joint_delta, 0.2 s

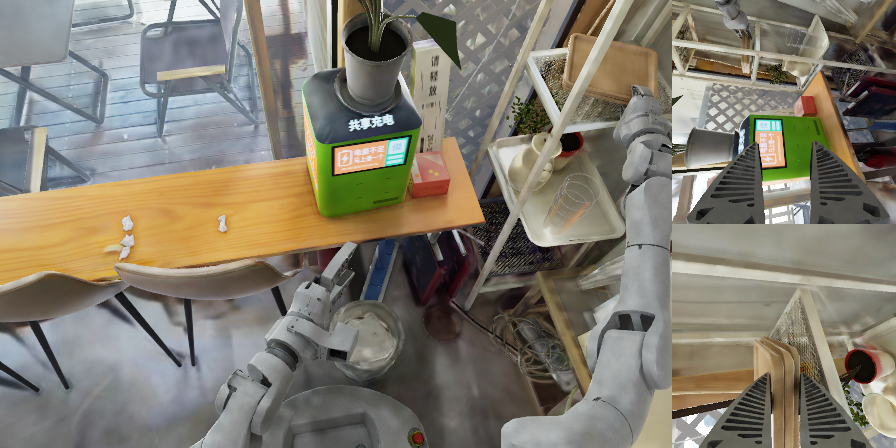R joints -21 -55 0 -61 134 6 -34, 703 -784 338, 79 -47 -40, -35 19 -92, 37. L joints 50 45 53 -152 70 36 -40, 435 -86 295, 74 -59 -32, -32 10 -94, 68. Camera 47 7 1182, 47 -8 -88, -17 -99 0

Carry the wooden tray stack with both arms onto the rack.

R520498484513492496488463 L500500500500500500500501
